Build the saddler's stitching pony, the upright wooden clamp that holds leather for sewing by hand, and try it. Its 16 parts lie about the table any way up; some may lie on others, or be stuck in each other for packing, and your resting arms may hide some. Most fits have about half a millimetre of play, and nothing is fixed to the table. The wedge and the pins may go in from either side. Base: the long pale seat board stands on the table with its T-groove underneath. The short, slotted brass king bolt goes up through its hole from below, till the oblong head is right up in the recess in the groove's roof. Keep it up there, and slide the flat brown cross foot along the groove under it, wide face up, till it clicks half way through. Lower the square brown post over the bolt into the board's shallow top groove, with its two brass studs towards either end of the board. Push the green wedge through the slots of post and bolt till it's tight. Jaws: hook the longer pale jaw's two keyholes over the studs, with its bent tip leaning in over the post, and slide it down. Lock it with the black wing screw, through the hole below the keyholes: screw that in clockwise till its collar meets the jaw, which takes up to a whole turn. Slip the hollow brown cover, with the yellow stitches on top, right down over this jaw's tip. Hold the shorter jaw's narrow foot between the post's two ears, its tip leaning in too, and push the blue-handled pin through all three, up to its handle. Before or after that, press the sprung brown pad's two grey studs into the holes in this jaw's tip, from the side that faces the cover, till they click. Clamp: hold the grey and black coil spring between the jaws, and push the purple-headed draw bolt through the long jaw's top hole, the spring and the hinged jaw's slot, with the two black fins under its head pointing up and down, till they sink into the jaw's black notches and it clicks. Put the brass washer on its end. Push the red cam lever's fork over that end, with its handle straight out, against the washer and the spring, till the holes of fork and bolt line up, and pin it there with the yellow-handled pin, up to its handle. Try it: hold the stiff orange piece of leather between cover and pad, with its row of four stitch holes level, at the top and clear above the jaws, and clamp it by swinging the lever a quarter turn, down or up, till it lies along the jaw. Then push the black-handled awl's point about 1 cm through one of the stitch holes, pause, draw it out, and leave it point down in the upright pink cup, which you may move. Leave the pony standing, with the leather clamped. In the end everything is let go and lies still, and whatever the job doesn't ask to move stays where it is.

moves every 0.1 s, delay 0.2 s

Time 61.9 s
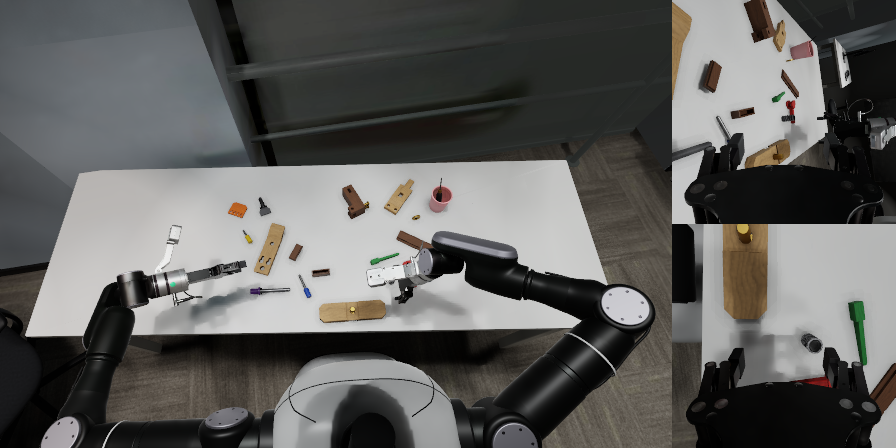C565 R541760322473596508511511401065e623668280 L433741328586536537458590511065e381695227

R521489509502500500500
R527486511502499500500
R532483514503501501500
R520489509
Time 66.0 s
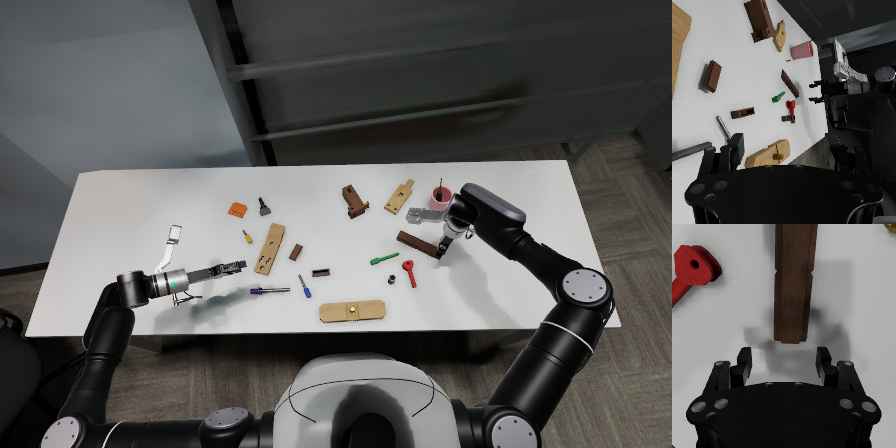C565 R576777355499600501457501410054e612676291 L433741328586536537458590511065e381695227

R500507502
R499507502499502500500
R499508502
R500505502
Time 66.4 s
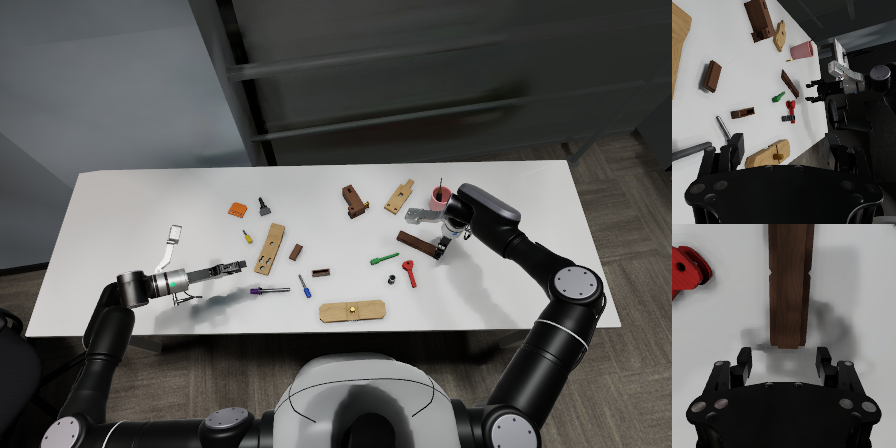C565 R577780356500600500455500411054e610677293 L433741328586536537458590511065e381695227

R500502501
hold
hold
hold
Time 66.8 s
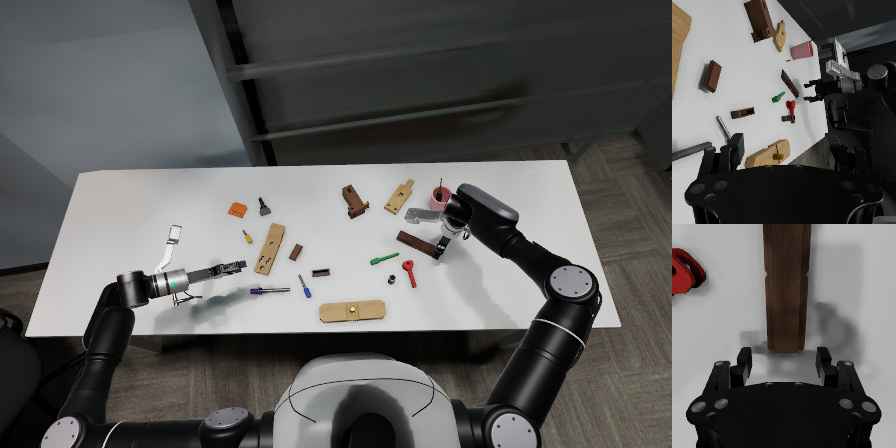C565 R577781356500600500454500411054e609679294 L433741328586536537458590511065e381695227

R498508500500501500500
R497513501
R498513500
R499510500
R499509500
R499508500
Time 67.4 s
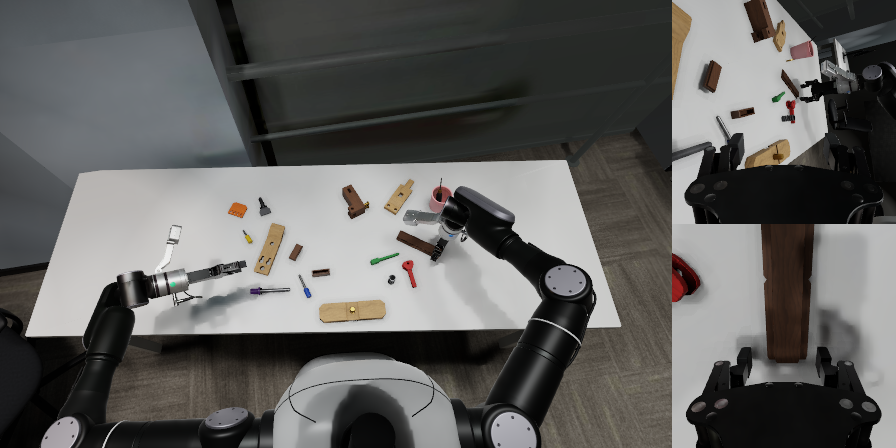C565 R576785356500600500453500412054e608681295 L433741328586536537458590511065e381695227

R500505501
R500505501
R500506500
R499507500
